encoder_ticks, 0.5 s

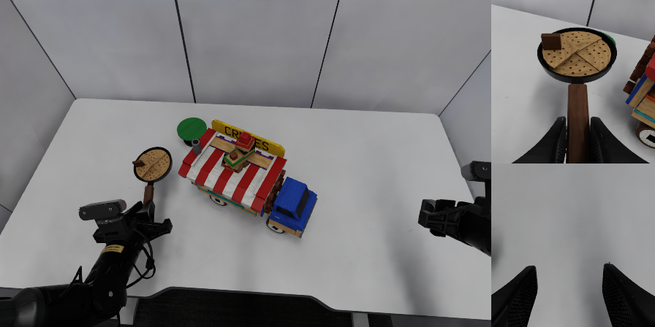R joints -3 50 -46 1 48 -2, 251 -315 261, 67 -1 -74, -4 -100 -1, 47. L joints -54 74 -13 -76 -51 24, 270 219 144, 89 4 -45, 14 -97 19, 17. Camera 20 -8 695, 56 4 -83, 7 -100 0
2010,2614,1526,2062,2598,2029,47,1433,2895,1897,1187,1463,2326,17

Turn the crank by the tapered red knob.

1943,2590,1537,2055,2620,2030,48,1589,2948,1804,1475,1525,2140,0
